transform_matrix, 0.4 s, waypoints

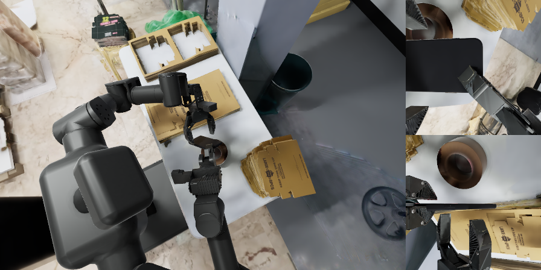R 351 58 241, 38 54 -76, 12 78 61, 11. L 339 101 192, -13 -78 -61, -92 -14 38, 108. Camera 242 -102 1030, 12 27 -96, 91 -42 0
right matrix: -0.919 0.117 0.376 0.351 0.319 0.781 0.537 0.058 -0.231 0.614 -0.755 0.241; gripper: 0.011
left matrix: 0.380 -0.916 -0.129 0.339 -0.608 -0.143 -0.781 0.101 0.697 0.375 -0.612 0.192; gripper: 0.108

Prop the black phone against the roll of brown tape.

right matrix: -0.919 0.118 0.377 0.351 0.320 0.780 0.538 0.058 -0.230 0.615 -0.754 0.241; gripper: 0.000
left matrix: 0.397 -0.914 -0.082 0.346 -0.603 -0.193 -0.775 0.171 0.692 0.357 -0.627 0.242
